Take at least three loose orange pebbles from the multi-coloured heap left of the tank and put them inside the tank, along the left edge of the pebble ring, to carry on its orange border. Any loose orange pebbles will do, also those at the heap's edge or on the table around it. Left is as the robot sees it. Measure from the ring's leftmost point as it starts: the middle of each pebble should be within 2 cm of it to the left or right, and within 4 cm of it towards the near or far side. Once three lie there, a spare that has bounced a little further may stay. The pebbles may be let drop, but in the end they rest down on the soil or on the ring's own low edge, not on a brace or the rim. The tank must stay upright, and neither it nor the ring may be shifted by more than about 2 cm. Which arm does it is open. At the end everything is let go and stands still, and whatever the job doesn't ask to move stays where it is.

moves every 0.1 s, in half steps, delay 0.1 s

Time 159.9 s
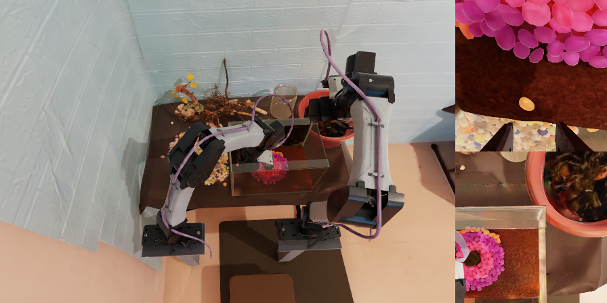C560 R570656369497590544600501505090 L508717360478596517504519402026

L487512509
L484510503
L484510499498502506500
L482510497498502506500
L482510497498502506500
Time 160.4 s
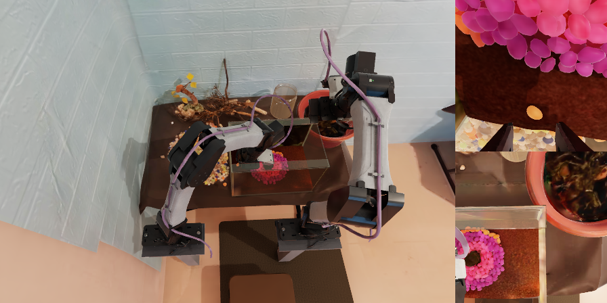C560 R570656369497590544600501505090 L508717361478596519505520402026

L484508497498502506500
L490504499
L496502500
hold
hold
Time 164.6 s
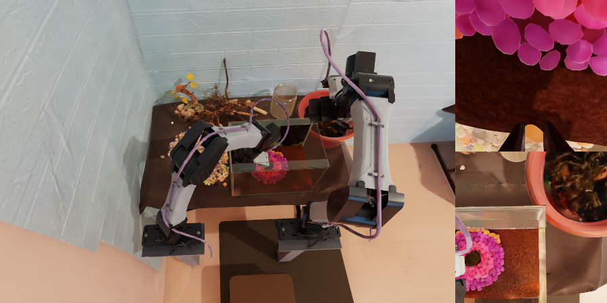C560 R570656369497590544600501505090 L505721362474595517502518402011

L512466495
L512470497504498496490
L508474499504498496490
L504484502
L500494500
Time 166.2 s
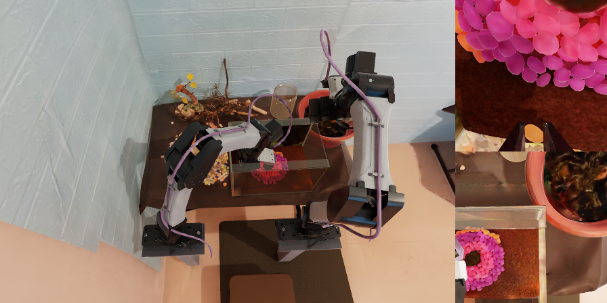C560 R570656369497590544600501505090 L512719361490598517506518402011

L522534500497504484500
L514530499497504490500
L510524499497504492500
L506522500498504496500
L504520496496504496514
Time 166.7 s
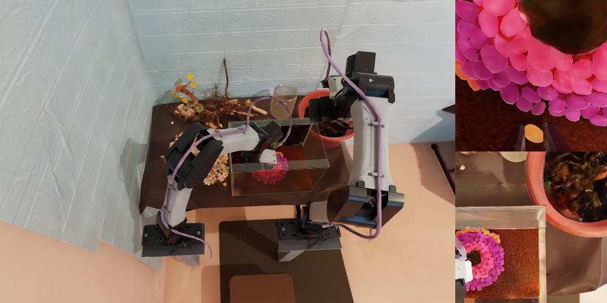C560 R570656369497590544600501505090 L515721361496598518507518402011

L502518496496504498511
L502518496496504498506
L500518496496504498500
L500518496
L500514498
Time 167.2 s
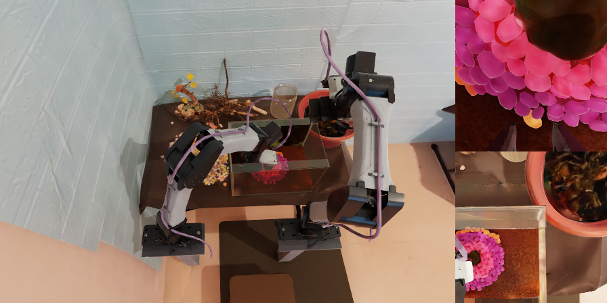C560 R570656369497590544600501505090 L515722360497598517506518402022

L498510500
L498508500
L496508498
L496508498
L498506498
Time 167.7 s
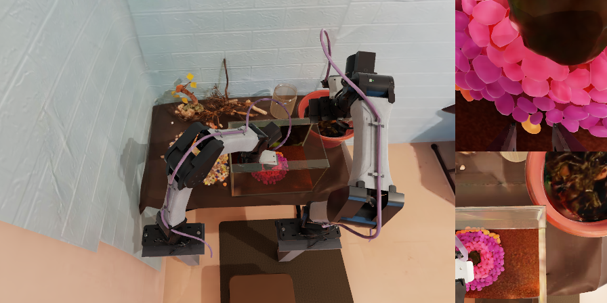C560 R570656369497590544600501505090 L515723361498599517505517402022

hold
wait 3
L500484500
L502468500
L504434500498500496500
L510400503498500494500
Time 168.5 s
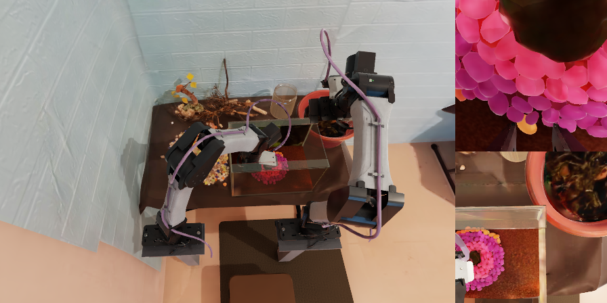C560 R570656369497590544600501505090 L514722360496599515505515401022

L512358503497500490500
L510328499499500488500
L501312490497502486500
L490314479495502486500
L468324472495502486500
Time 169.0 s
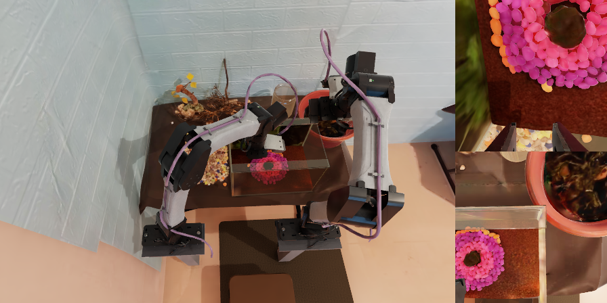C560 R570656369497590544600501505090 L519695363504599516507515401022

L448334470493500488500
L406362477495498492500
L374388483497496492500
L347432489500496496500
L341462493502496500500
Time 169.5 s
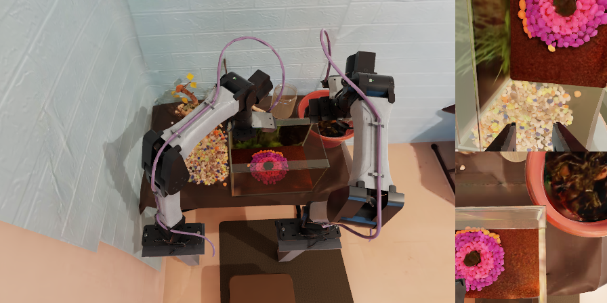C560 R570656369497590544600501505090 L502671363510598515514514402022

L349502497500498502504
L362526504498500502500
L384558510496500500500
L403578517498500500500
L429598519496500500500
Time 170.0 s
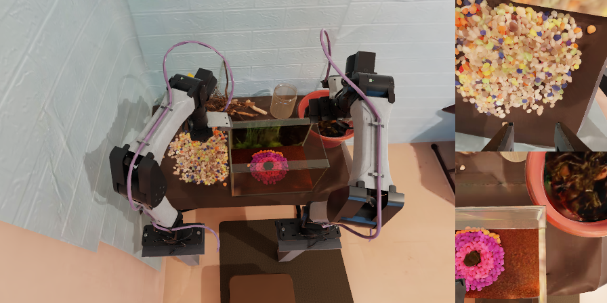C560 R570656369497590544600501505090 L471681363504600507523506403025

L446610524498498500500
L456616529498496500500
L456628533496494502500
L466622532498494502500
L476612532502496502500
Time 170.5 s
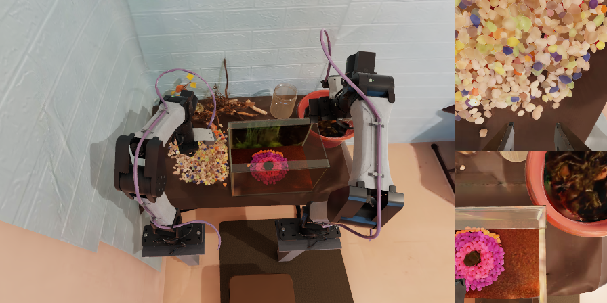C560 R570656369497590544600501505090 L459707364501600496529496404025

L488588529508500501500
L494574528510502501500
L496548524512502501500
L498532522510502501500
L497514518508500501500
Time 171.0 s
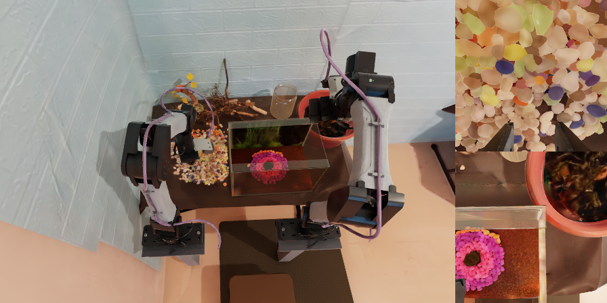C560 R570656369497590544600501505090 L458723366501600497529497404025

L497504512506500502500
L496500506
L494498502
L494498500
L496498498
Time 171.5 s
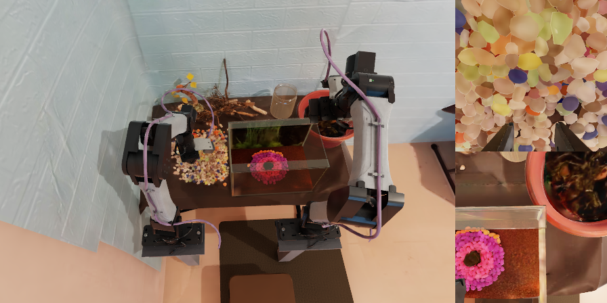C560 R570656369497590544600501505090 L458724368501600499529499404025

L496498498
hold
hold
hold
hold
hold
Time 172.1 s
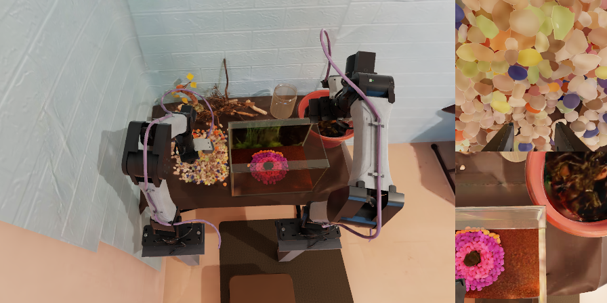C560 R570656369497590544600501505090 L457724368500600499529499404025

L500502502502512500500
L502508502502520500500
L502514504502528500500
L502520506502530500500
L502524506500524500500
L502528504500516500500
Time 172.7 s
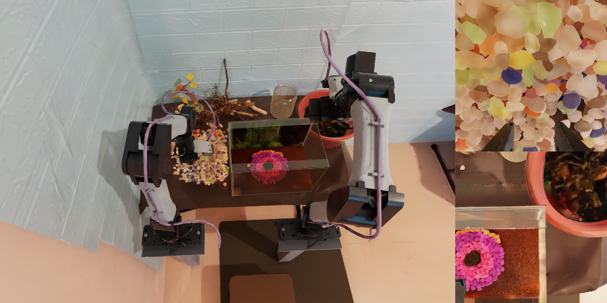C560 R570656369497590544600501505090 L457725368500600500516500401025

L502528502498510500500
L502524502498506500500
L502518504
L502514502
L502512500
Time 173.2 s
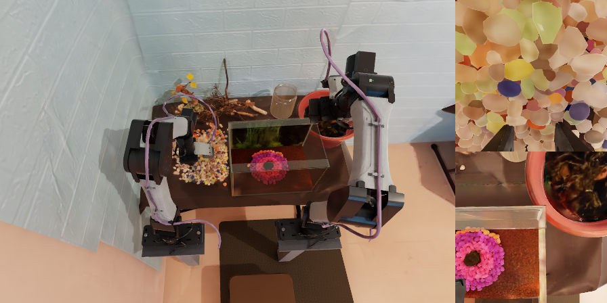C560 R570656369497590544600501505090 L457728368500600501512501401025

L502510498
L502510498
L502510496
L504508498
L506506498
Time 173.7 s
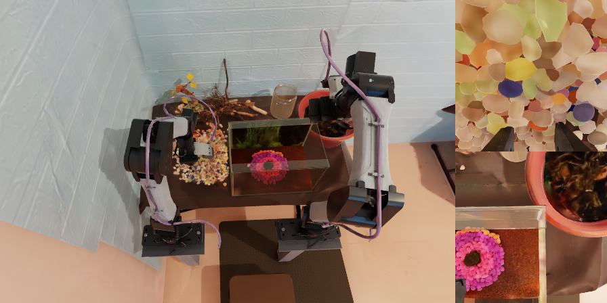C560 R570656369497590544600501505090 L457729368499600500512500401025

L506502498
L508500499
L506500500
L506500500
L506500500
L506500500
L506500500
L506500500
L508496499500500496496
L510494497
L508492497500500496495
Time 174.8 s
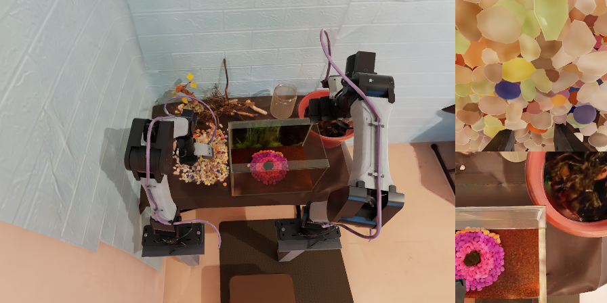C560 R570656369497590544600501505090 L456729368498600500512500401022

L508492497
L508496497
L506498498
L506498498
L508498497
L508498497
L506498498
L506498498
L506498498
L506498498
L506500498
L506500498
L506500498
L506500498
L506500498
L506498498
L506498498
L506500498
L510496495
L514494495
L512494493
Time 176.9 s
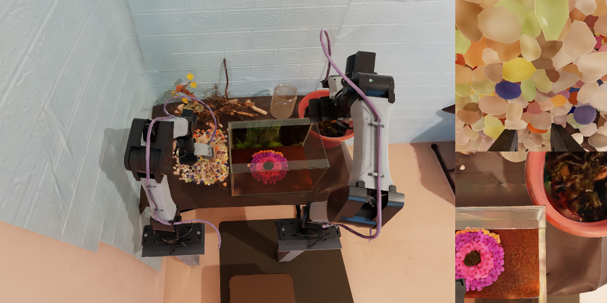C560 R570656369497590544600501505090 L456729368499600500513500401020

L512494495
L512496497
L512500497
L512500497
L512500497
L512500497
L512498497
L512500497
L512498497
L512498497
L512500497
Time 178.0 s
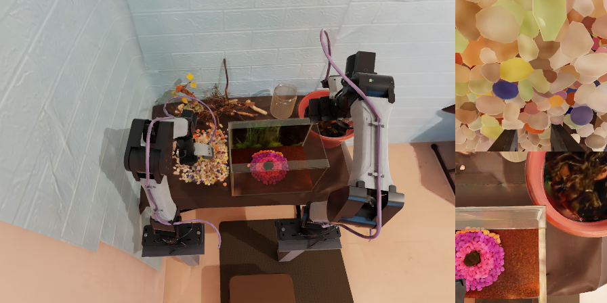C560 R570656369497590544600501505090 L456729368499600500514500401020

L512500497
L510500497
L512498499
L512498497
L510500497
L510500497500504498489
L512498497500504498489
L512498497500504498494
L512500497
L510500499
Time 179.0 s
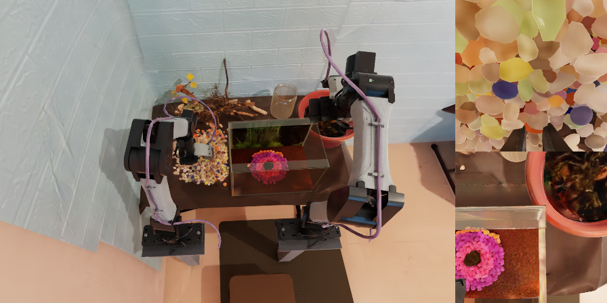C560 R570656369497590544600501505090 L456729368498600500514500401010

L512500499
L510490499500504496491
L510480499500504496491
L510460499500504496492
L504440504500502500492
L479444516505498510492
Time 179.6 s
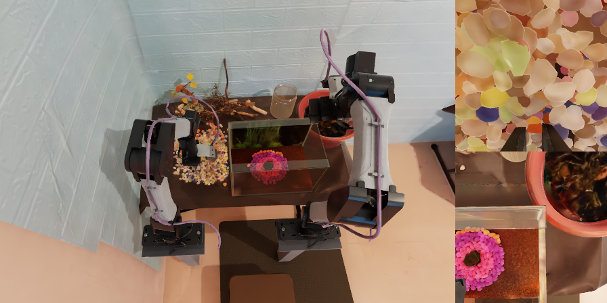C560 R570656369497590544600501505090 L462726364506600496511495401009

L472456526509498511492
L465476520509496515492
L463484519507496516492
L461484521509496517492
L462484523509496517492
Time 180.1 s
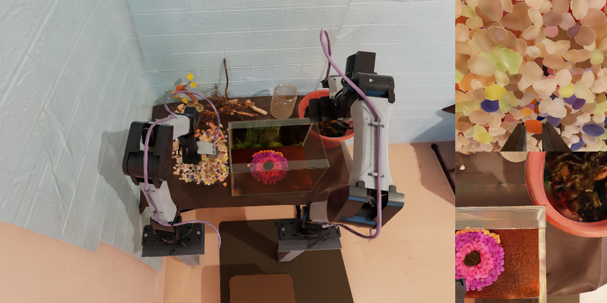C560 R570656369497590544600501505090 L463724364508600496511495401009

L465484522509498517492
L465488520507498516492
L471494514505498514492
L478498508503500512492
L488500503501500508492
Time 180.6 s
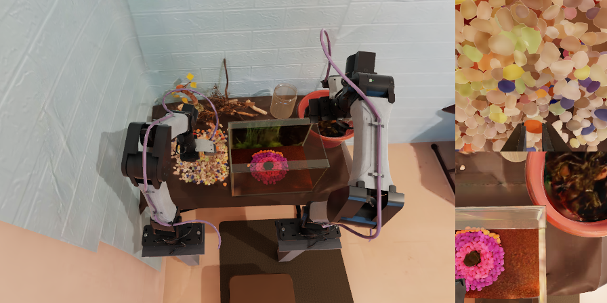C560 R570656369497590544600501505090 L459722367502600499512499401009

L494500502
hold
hold
hold
hold
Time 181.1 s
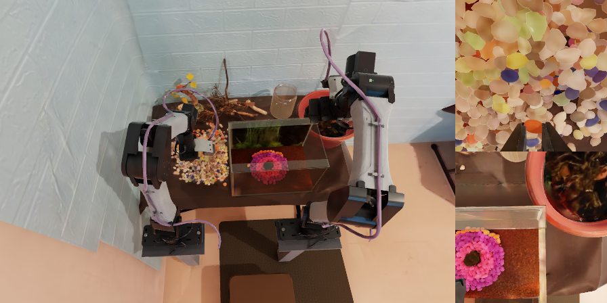C560 R570656369497590544600501505090 L458722367500600500512500401009

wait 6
L502488498500500498507
L504476498
L508444497502502498500
L514414497506502498500
L529376490510502493500
L543354481511502491500
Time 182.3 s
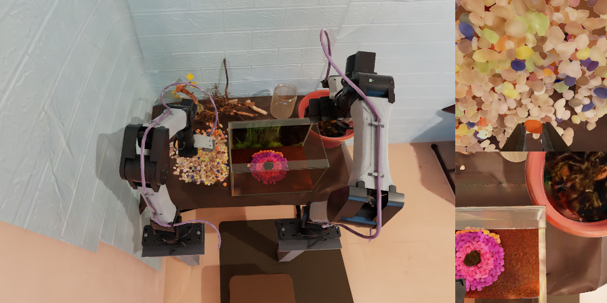C560 R570656369497590544600501505090 L459711369501600503511503401009

L554346470511502489500
L559346462509502489500
L571360457507500489500
L583370456503498490500
L607400456499496492500
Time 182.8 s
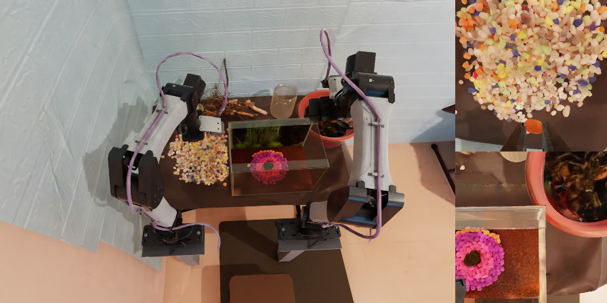C560 R570656369497590544600501505090 L473679367507598517505517402009

L625424457495494492500
L642468462490492495500
L644500470486488499500
L639540476484486505500
L631562483484484507500
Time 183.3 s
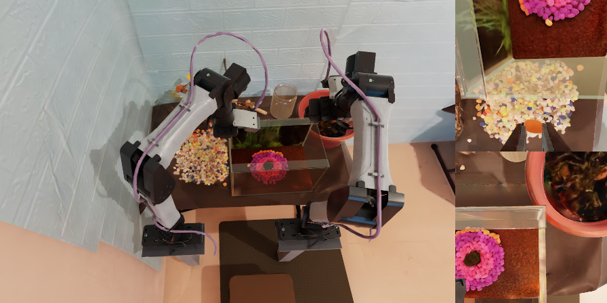C560 R570656369497590544600501505090 L503669359513598513500513401009

L590606492485484511500
L556636502487484513500
L523658506489486513500
L511670509491488513500
L510660505497492508500
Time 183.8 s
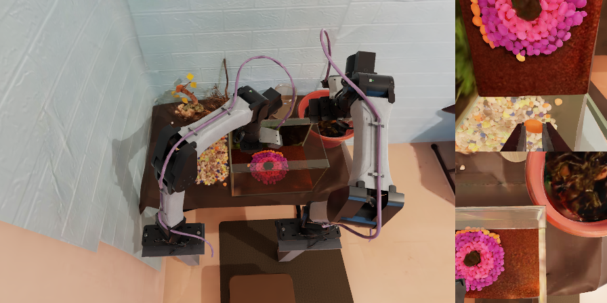C560 R570656369497590544600501505090 L513697355501600499504499400009

L512646503504494504500
L512622503508496501500
L514604503510496499500
L515584507510496499500
L508570505508496499500
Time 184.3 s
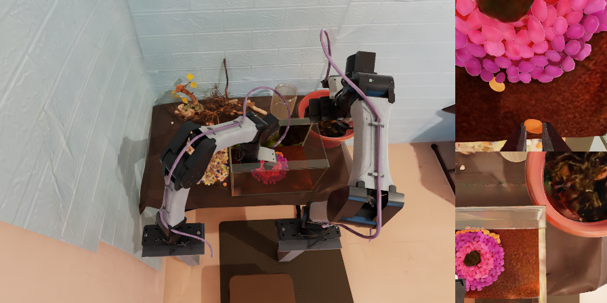C560 R570656369497590544600501505090 L513716354498600499504499400009

L506550506508496499500
L502540504506496502500
L500530502504496502500
L498526500
L494524496502496506514
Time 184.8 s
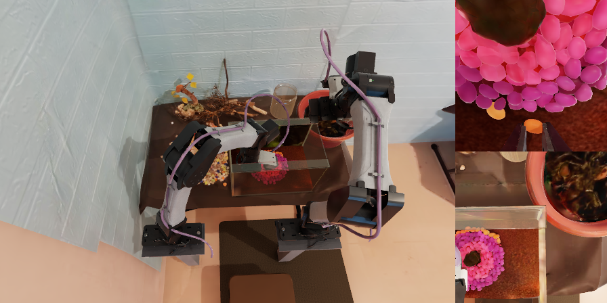C560 R570656369497590544600501505090 L515720355501600501505501400009

L492522497500498506511
L492522495500498506506
L492522495500498506500
L492520495
L496512498
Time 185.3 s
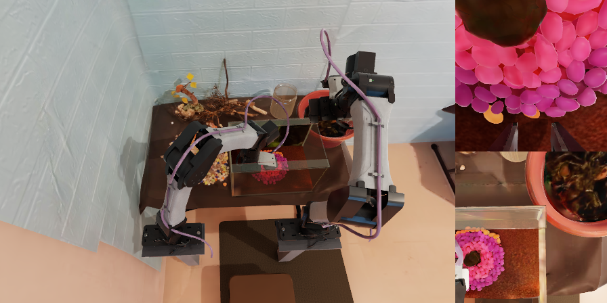C560 R570656369497590544600501505090 L514722354498600501505501400020

hold
hold
hold
hold
hold
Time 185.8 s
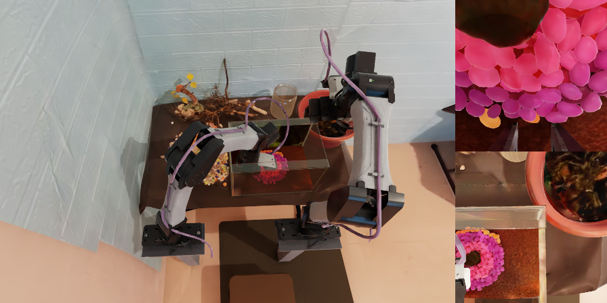C560 R570656369497590544600501505090 L514723354498600502506502400020

L500484502
L502468504
L503434510500500498500
L507402520500500494500
L508362522501500490500
L503332520503500488500
L499312510505502486500
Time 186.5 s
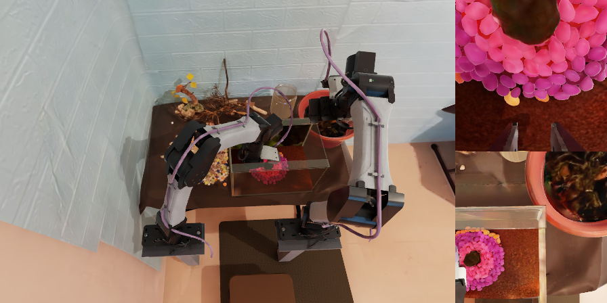C560 R570656369497590544600501505090 L516709358500600503507503400020

L494308498507504485500
L472318494509504487500
L450330496509502487500
L407366515507498491500
L374396533508496493500
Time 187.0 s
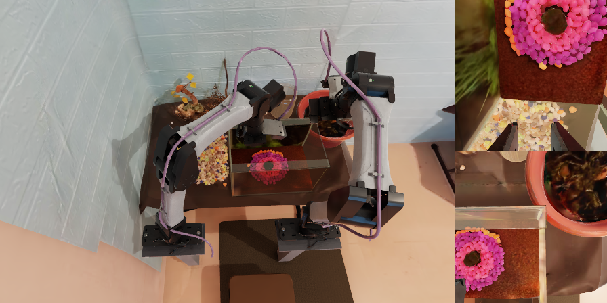C560 R570656369497590544600501505090 L514677363509599513509512401020

L353438544504496496504
L353462550504500496500
L363488550504504494500
L369506549502506494500
L384528554501508488500
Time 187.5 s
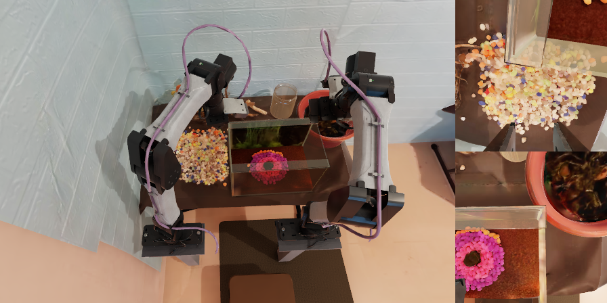C560 R570656369497590544600501505090 L481673375506599513521512403023

L394540562505508484500
L410566562502508478500
L424586565502506476500
L435604569500506474500
L439612572500504474500
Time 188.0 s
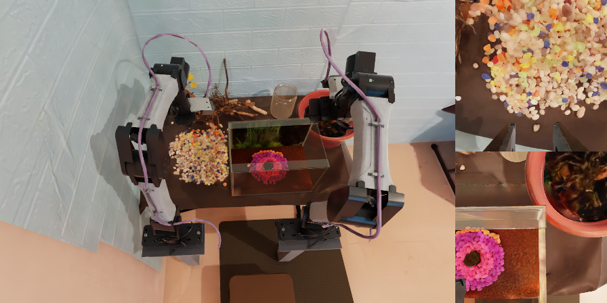C560 R570656369497590544600501505090 L458688385512599509527505404023

L439610574502504472500
L439608574504502472500
L454604561506504475500
L470598552507504479500
L491578541511506483500
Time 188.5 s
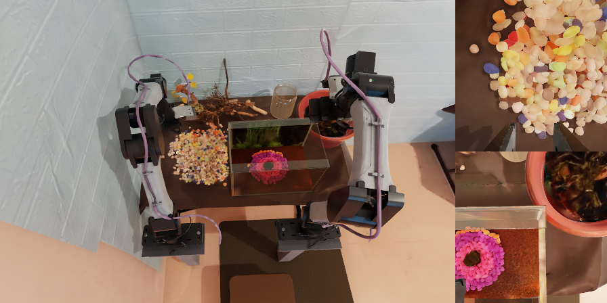C560 R570656369497590544600501505090 L444714396522597504532497405023

L502568530511506487500
L507546520509506489500
L505530518509504489500
L505514516507504491500
L505504510505504492500
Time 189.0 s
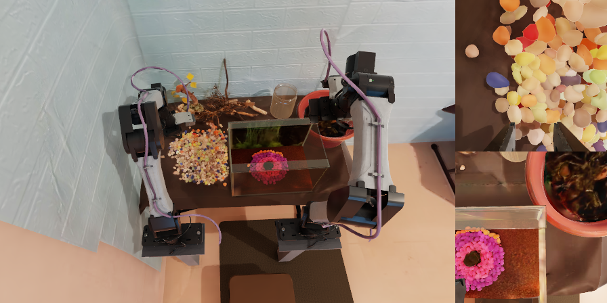C560 R570656369497590544600501505090 L443724399525597507530499405023

L504500506503504492500
L506500502503504492500
L506500502503504490500
L506500502501504490500
L504498500501502492500
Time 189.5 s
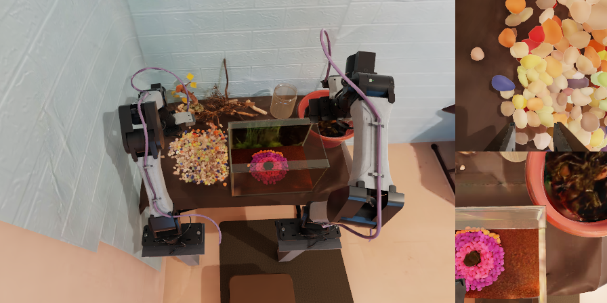C560 R570656369497590544600501505090 L444724399526596508529500404023

L504500500
L504496500
L504496500
hold
hold
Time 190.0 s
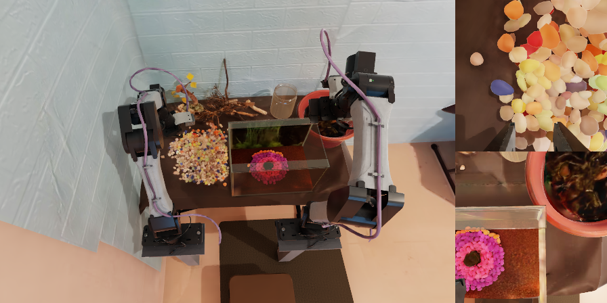C560 R570656369497590544600501505090 L444724399529595508529499404023

hold
L502502502
L506504504
L510510503
L512516505
L512522505
L512526503
L512524501
L510522501
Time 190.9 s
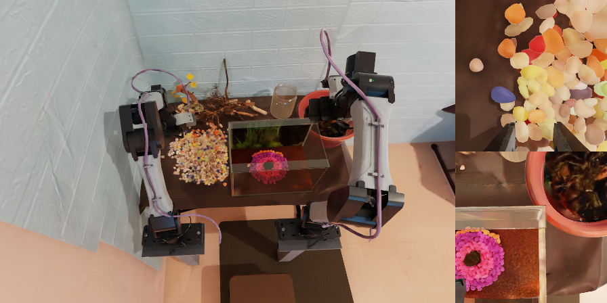C560 R570656369497590544600501505090 L445727400529595508528500404023

L508516501
L506512502
L506510502
L504510500
L506510500
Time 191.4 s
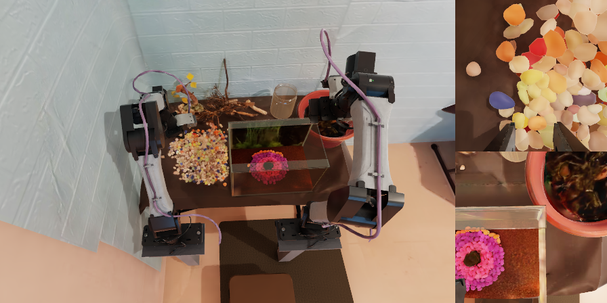C560 R570656369497590544600501505090 L446727400529595509528500404023

L506508500
L504508500
L502506498
hold
hold
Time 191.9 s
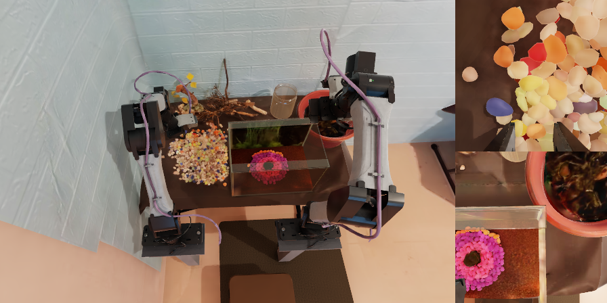C560 R570656369497590544600501505090 L446729400529595508529499404023

hold
hold
L498498500500500502486
L498498500500500502486
L498498500500500502491
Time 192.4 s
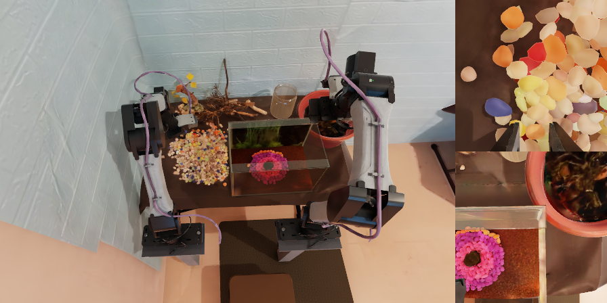C560 R570656369497590544600501505090 L446729400529595508529499404010

hold
hold
hold
L496490500500500500491
L494480498500500500491
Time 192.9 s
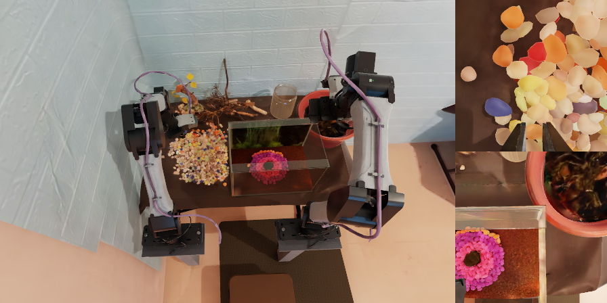C560 R570656369497590544600501505090 L446729400529595508529499404010

L488460497500500502491
L484442497
L486442501
L486446507506502502491
L487456509508502501491
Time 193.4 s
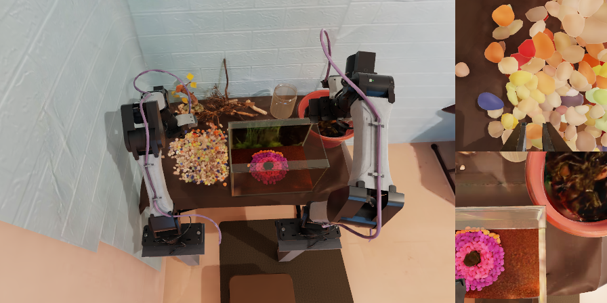C560 R570656369497590544600501505090 L446726398529596505529496405010

L489462509508502501491
L489462513510502501491
L489462513510502501491
L489466513508502501491
L493476511506500500491
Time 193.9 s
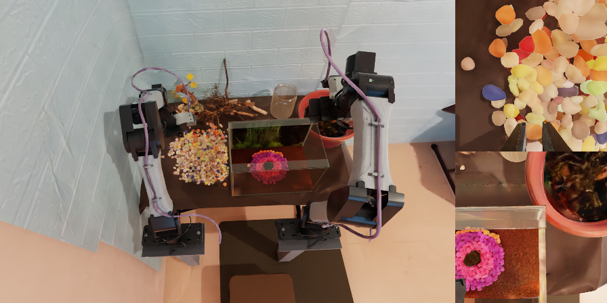C560 R570656369497590544600501505090 L445723399528596507529498404010

L498492504
L502504496
L504506496
L504506496
L504506498
L502506498
L502506498
L502506498
L502506498
L502506498
L504492496500500500507
L504480494
